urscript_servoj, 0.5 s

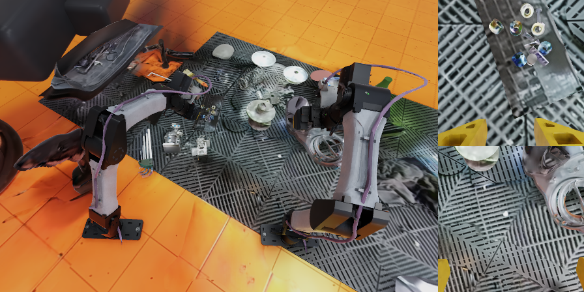R joints -12 77 98 -85 -7 -12, 271 -345 298, 45 3 -89, 3 -100 -2, 94. L joints -27 119 97 -37 1 2, 463 74 104, 45 -25 -86, -48 -88 0, 35. Camera -173 -49 848, 54 0 -84, 3 -100 2
servoj([-0.2046, 1.3489, 1.7063, -1.4799, -0.1206, -0.2007]) # right
rq_move(0) # right
servoj([-0.4635, 2.0747, 1.6965, -0.6537, 0.0196, 0.0354]) # left
rq_move(161) # left

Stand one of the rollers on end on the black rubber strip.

servoj([-0.4849, 2.1819, 1.7917, -0.5938, 0.0441, 0.0707]) # left
rq_move(163) # left
